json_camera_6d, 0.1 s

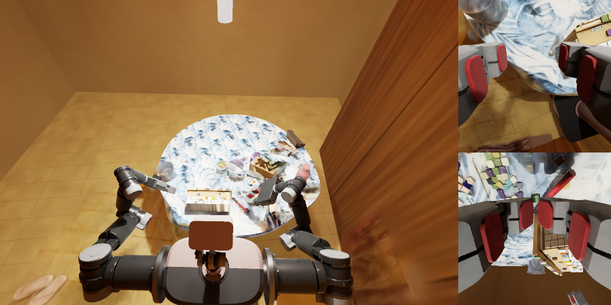R 112 276 1265, -49 34 80, -42 71 -56, 13. L -358 207 1200, 13 32 94, 93 29 -23, 79. Camera 1246, 0 -63 -77
{"right": {"position": [0.112, 0.276, 1.265], "rotation": [0.766, 0.611, 0.202, -0.421, 0.714, -0.560], "gripper": 0.013}, "left": {"position": [-0.358, 0.207, 1.200], "rotation": [0.347, -0.902, 0.256, 0.929, 0.292, -0.228], "gripper": 0.079}}

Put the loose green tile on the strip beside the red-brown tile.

{"right": {"position": [0.083, 0.257, 1.246], "rotation": [0.751, 0.623, 0.220, -0.437, 0.718, -0.541], "gripper": 0.013}, "left": {"position": [-0.358, 0.207, 1.200], "rotation": [0.347, -0.902, 0.257, 0.929, 0.292, -0.228], "gripper": 0.079}}
